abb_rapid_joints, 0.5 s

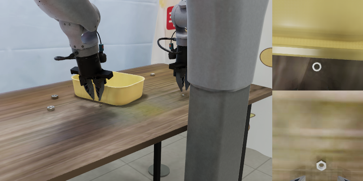R joints -17 -32 -27 -121 139 15 -59, 244 -175 32, 0 0 -100, 1 -100 0, 23. L joints 11 -43 28 -102 -63 44 -9, 349 127 33, 8 -20 -98, -94 -35 0, 22. Camera -381 589 337, 72 -62 -31, -65 -76 0
T_ROB_R: MoveAbsJ [-17.5,-31.7,-27.1,-120.6,138.5,15.0,-58.9], vmax, fine, tool0;
T_ROB_R: g_MoveTo 23.0;
T_ROB_L: MoveAbsJ [10.9,-42.8,28.2,-102.3,-62.7,44.0,-8.7], vmax, fine, tool0;
T_ROB_L: g_MoveTo 21.5;

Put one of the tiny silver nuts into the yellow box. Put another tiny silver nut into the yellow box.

T_ROB_R: MoveAbsJ [-17.7,-32.8,-27.3,-119.2,138.3,16.0,-58.6], vmax, fine, tool0;
T_ROB_R: g_MoveTo 22.1;
T_ROB_L: MoveAbsJ [9.6,-45.6,30.6,-101.3,-66.9,42.9,-5.7], vmax, fine, tool0;
T_ROB_L: g_MoveTo 21.8;
